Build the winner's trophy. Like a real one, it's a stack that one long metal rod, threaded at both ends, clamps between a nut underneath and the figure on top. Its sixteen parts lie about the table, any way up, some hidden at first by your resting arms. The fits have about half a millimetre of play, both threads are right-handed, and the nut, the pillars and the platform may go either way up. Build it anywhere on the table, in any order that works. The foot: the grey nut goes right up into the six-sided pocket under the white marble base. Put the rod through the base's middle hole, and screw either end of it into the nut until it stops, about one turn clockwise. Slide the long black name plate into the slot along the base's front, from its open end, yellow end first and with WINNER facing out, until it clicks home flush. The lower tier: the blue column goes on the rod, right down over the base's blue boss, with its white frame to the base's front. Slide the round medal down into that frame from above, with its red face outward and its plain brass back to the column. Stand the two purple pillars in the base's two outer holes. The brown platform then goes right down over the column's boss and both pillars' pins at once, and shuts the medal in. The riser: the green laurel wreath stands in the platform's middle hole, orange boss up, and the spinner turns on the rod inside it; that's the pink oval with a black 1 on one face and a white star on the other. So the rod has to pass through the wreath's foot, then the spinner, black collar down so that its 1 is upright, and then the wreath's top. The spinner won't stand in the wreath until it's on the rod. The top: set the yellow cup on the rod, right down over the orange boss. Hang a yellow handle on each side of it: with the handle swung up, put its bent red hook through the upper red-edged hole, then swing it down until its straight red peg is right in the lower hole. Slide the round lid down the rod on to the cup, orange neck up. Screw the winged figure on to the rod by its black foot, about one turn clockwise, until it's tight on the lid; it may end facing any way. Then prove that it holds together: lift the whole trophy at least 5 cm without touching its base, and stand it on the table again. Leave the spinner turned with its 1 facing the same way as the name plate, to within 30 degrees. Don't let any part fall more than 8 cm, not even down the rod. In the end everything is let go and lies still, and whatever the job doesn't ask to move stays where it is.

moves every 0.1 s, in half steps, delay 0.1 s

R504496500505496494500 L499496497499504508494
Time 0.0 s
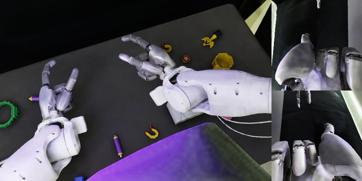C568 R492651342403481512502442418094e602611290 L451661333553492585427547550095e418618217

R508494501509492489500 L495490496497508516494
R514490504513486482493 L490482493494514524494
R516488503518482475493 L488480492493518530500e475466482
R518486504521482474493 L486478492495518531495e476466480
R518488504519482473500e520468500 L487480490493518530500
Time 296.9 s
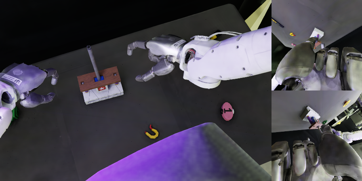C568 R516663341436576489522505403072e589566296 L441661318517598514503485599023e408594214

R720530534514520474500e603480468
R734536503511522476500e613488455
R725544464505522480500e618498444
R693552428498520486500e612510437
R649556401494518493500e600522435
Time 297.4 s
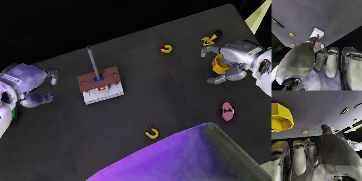C568 R568674335451587503507507401072e612564286 L441661318517598514503485599023e408594214

R601554390492514499500e584530437
R559548395491510505500e567534445
R527536416493506506500e545530459
R511522448496504505500e527520475
R501506483e509508491
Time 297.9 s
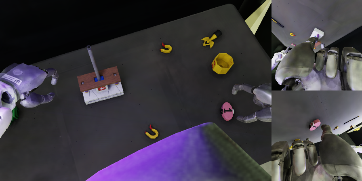C568 R584685311449586501499500400072e629571274 L441661318517598514503485599023e408594214

hold
hold
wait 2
R496506500
R493514501
R494518499
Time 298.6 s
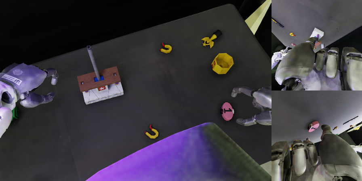C568 R583686311449586501499501400072e631573272 L441661318517598514503485599023e408594214

R496512498e518522480
R496510498e520522476
R493510501
R494512499
R496512498
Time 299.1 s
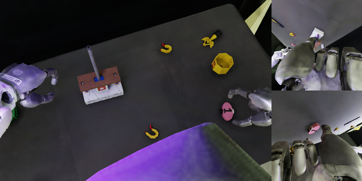C568 R581689311449586501499501400072e634578269 L441661318517598514503485599023e408594214

R497510501
R497508501
R498508499
R498508499
R498506499
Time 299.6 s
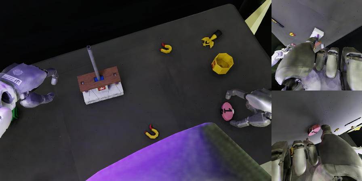C568 R580691312449586501499501400072e636582266 L441661318517598514503485599023e408594214

R496506498
R496508498
R498508499
R498506499
R498506499
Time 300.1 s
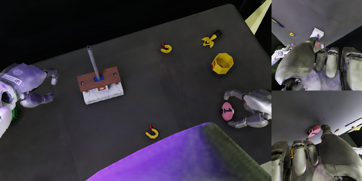C568 R579692311449586501499501400072e638586263 L441661318517598514503485599023e408594214

R498506499
R498508499
R498508499
R500504500
R500502500501500498460
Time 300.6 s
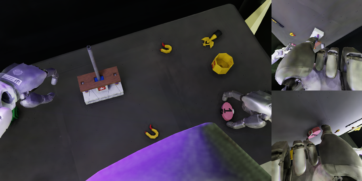C568 R578694311449586501499501400065e639589260 L441661318517598514503485599023e408594214

R500500500501500498460
R500500500500500500460
R500500500500500500460
R500500500500500500460
hold
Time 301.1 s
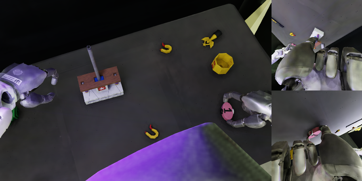C568 R578694311449586501499501400057e638587261 L441661318517598514503485599023e408594214

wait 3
R493480501493506501490
R483460503488512501490
R471460506485518500490
R462468511479526502490
R465480508481522502490
R471486506486518502490
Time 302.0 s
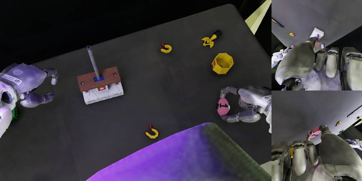C568 R571685313448585497481485403057e634578269 L441661318517598514503485599024e408594214

R474490504486518502490
R484494501490512502490
R483494503490512502490
R476492504486516502490
R474490504486518502490
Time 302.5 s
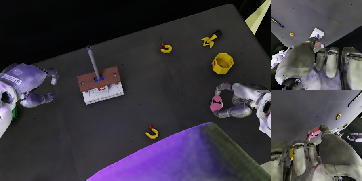C568 R565683315446584495468474409057e634579269 L441661318517598514503485599024e408594214

R484494501490512502490e487490518
R484494501490512502490e479482528
R476490504487516500490
R474490504487516500490
R484494501491510500490
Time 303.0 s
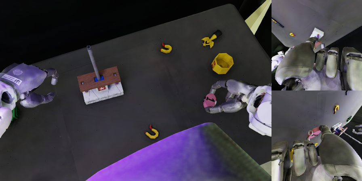C568 R559681315444582493456464418057e630577274 L441661318517598514503485599024e408594214

R483494503490512502490e474480528
R476492504486516502490e465474534
R473490505486516502490
R483492503491512500490
R482492505491512500490e470478523
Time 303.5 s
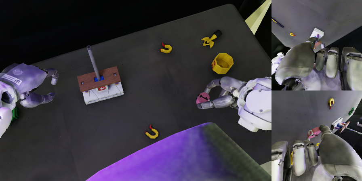C568 R554679316441581492446454429057e623573281 L441661318517598514503485599024e408594214

R478492505488516503490e460474530
R474490508488516501490
R482492505491512500490
R483492503490512502490
R478492505486516502490e464478521
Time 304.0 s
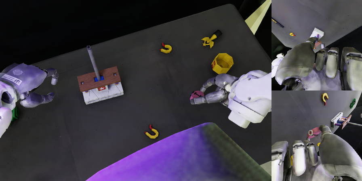C568 R549676318439579492439447441057e617570285 L441661318517598514503485599024e408594214

R473490505486518502490e453472525
R481492507493512501490
R482494505491512500490
R479492503487516500490e467484514
R474490504486518502490e460478515
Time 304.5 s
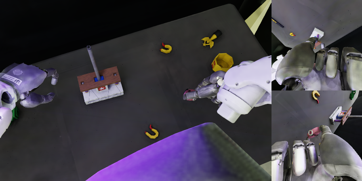C568 R543675318437577491432440458057e611567289 L441661318517598514503485599024e408594214

R482492505493510501490
R482496501490510502490
R477496498483518503490
R477496498483518503490e461484513
R476500496483518503490e457480513
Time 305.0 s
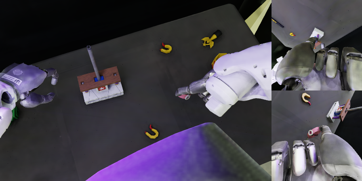C568 R537673318433574491429433478057e604565292 L441661318517598514503485599024e408594214

R471500496482518505490
R479502493485516504490
R481502494483516503490e472492509
R477504492480520504490e463490509
R478502495485516504490
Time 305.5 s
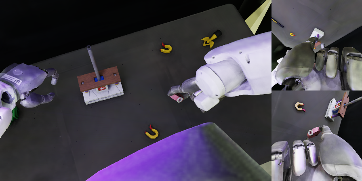C568 R531674317429570491430429501057e597563294 L441661318517598514503485599024e408594214

R479504493485516504490
R476504491480520504490
R481504494483516503490e469492506
R481502494485516504490e464488506
R475502493482520505490
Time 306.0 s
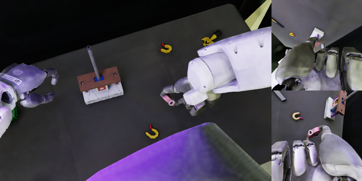C568 R525674315425565492435428524057e591564296 L441661318517598514503485599024e408594214

R479504493485516504490
R479504493485516504490
R476504491480520504490e475502506
R481504494483516503490e472496505
R479502493485516504490
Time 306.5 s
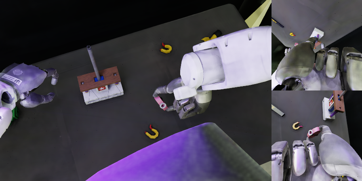C568 R520675313421562494442430543057e588566298 L441661318517598514503485599024e408594214

R476502491480520504490
R481502494485516504490
R481504494485516504490
R477504492480520504490e485510504
R482504492483516503490e483506503
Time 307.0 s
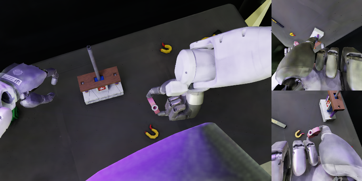C568 R514676311418557498455437563057e586569299 L441661318517598514503485599024e408594214

R479504493485516504490
R476504491480520504490
R482504492483516503490
R481504494485516504490
R477504492480520504490
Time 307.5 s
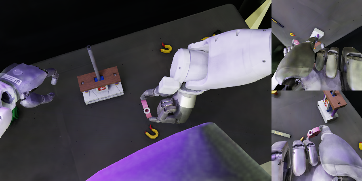C568 R507677308416554503470448580057e584574300 L441661318517598514503485599024e408594214

R481502494483518503490
R481502494485518504490
R477504492482520505490
R481504494483516503490
R481504494483516503490
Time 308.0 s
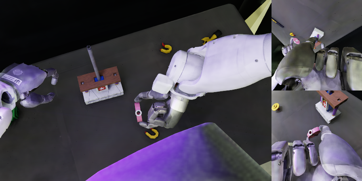C568 R502677307415552508484459590057e585579300 L441661318517598514503485599024e408594214

R476504491480520504490e515538500
R482504492485516504490e521538498
R484506493485518504490
R477504492480520504490
R481504494483516503490
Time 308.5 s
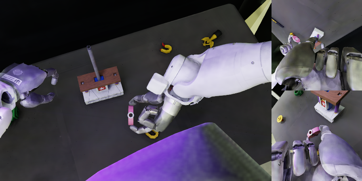C568 R496678304415550515502475597057e587586300 L441661318517598514503485599024e408594214

R481504494485514504490e512534497
R481504494485516504490e516538494
R485506493484516501490
R489502495490510502490
R491506496492508503490
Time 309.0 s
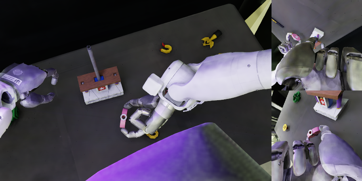C568 R492679303415549519515488598057e588594300 L441661318517598514503485599024e408594214

R488508497490510502490e510530493
R488508497490510502490e512534492
R493508497491510500490
R491508496493508501490
R490506498495506502490
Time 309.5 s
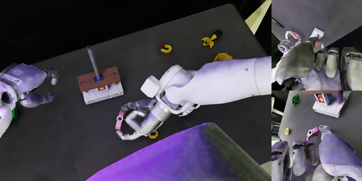C568 R489681302416549522523496597057e589599299 L441661318517598514503485599024e408594214

R494504499496504500490e508522493
R498506499e512522492
R503510499498502499490
R500508500
R497508501499502502490
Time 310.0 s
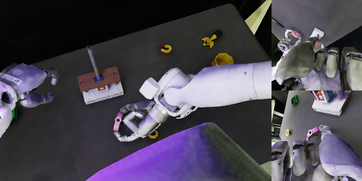C568 R488682301416550523525498597057e590602298 L441661318517598514503485599024e408594214

R498506499
R498506499
R498506499498502499490e507518494
R498508499e508520493
R502510501
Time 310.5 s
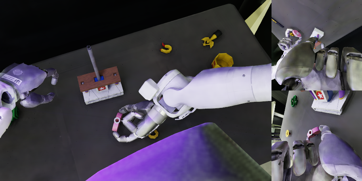C568 R488684301416549524527499596057e590605297 L441661318517598514503485599024e408594214

R500508500500502500490
R499506497
R498506499497502501490
R499504502
hold
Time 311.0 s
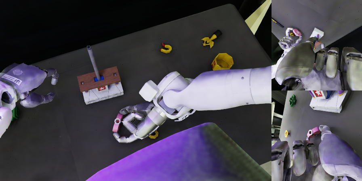C568 R487686301416549524528500596057e590607296 L441661318517598514503485599024e408594214

Re506510496
Re506510496
hold
hold
hold
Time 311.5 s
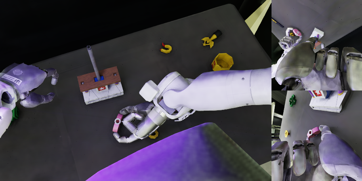C568 R487686301416549524528501596057e590608296 L441661318517598514503485599024e408594214

hold
hold
hold
hold
R501504498
R501506498501498498490
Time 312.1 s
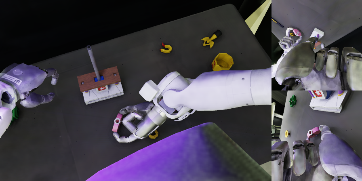C568 R488686301417550524528500596057e590608296 L441661318517598514503485599024e408594214

R500506500
R500506500
R500506500
R501506498500498500490
R501506498
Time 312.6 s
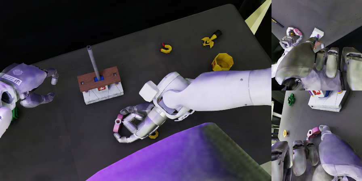C568 R488688301417550523527500596057e590609296 L441661318517598514503485599024e408594214

R500506500e502514495
R498506499e502514495
R501506498
R500504500
hold
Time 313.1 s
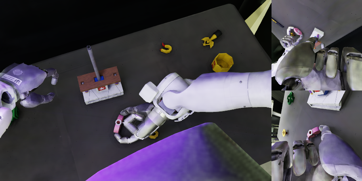C568 R488689301417550523526500596057e590610295 L441661318517598514503485599024e408594214

hold
hold
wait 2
R498500499500498500517
R500500500500498500517
R500500500500500500516
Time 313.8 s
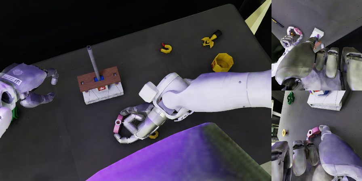C568 R488689301416550522526500597066e590610295 L441661318517598514503485599024e408594214

hold
hold
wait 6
R515488496
R529478494503500499500
R543466502512500499500
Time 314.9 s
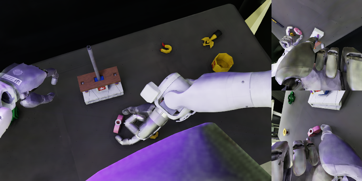C568 R492686300416550523526498597069e595607294 L441661318517598514503485599024e408594214

R548458506521498498500
R540464514525498498500
R528472520528498497500
R518482515521500498500
R511488509513500500500
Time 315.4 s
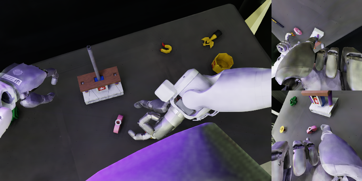C568 R499679303417546531524479595069e604602293 L441661318517598514503485599024e408594214

R505496504507500499500
hold
hold
hold
L474514495497492497500e498504495
L407552477490472489500e495516478
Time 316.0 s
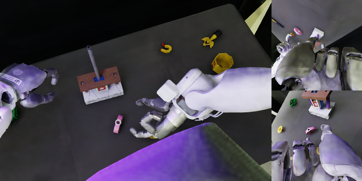C568 R500678304417545533524476594069e605601293 L439662318518597514501486599024e408595212

L333592448484448482500e491526461
L293606419482436481500e490528449
L304594404487440485500e493524453
L369558425493460492500e495514467
L448522465496484498500e498504486
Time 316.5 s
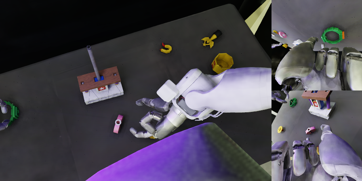C568 R500678304417545533524476594069e605601293 L395684300525596512454501589024e407599204

L491502496
hold
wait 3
L502508501
L504516502
L506518501
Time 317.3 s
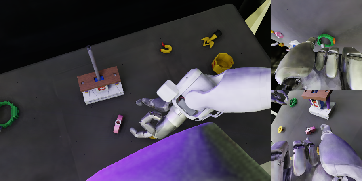C568 R500678304417545533524476594069e605601293 L394686300525596513453501588024e407600204

L504512500
L504512502
L504512502
L504512502
L502510501
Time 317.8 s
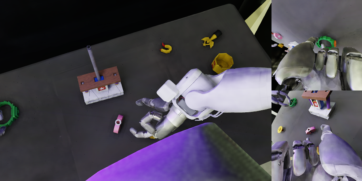C568 R500678304417545533524476594069e605601293 L395689300525596513453501588024e407602205

L504510500
L503508499
L502506501
L502506501
L502508501
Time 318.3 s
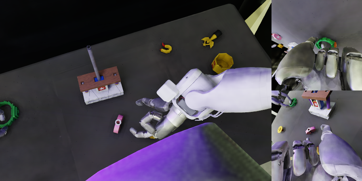C568 R500678304417545533524476594069e605601293 L395690300525596513453501588024e408603206

L502508501
L504508500
L503508499
L502508501
L502506501
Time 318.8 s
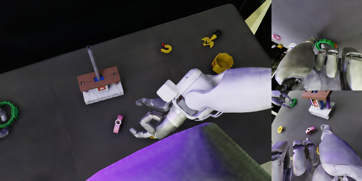C568 R500678304417545533524476594069e605601293 L396692300525596513453501588024e408604207

L503506499
L503508499
L502508501
L502504501500502500475
L502502501500502500475
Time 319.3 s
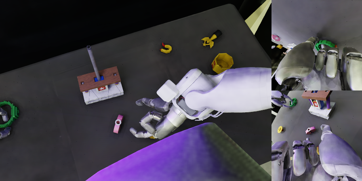C568 R500678304417545533524476594069e605601293 L396694301525596513453501588006e409604207

hold
hold
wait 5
L500474500
L500446500
L495422502
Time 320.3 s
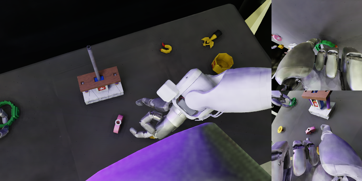C568 R500678304417545533524476594069e605601293 L397687300525596512454501589006e407601204

L496412500
L496408500
L496408500
L496408500
L497408501
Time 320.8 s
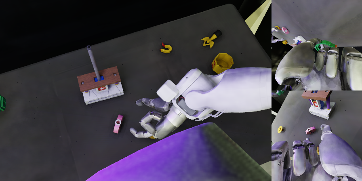C568 R500678304417545533524476594069e605601293 L397663300525596512454501589006e404592197

L497416503
L497424503
L497456501
L498486499
hold
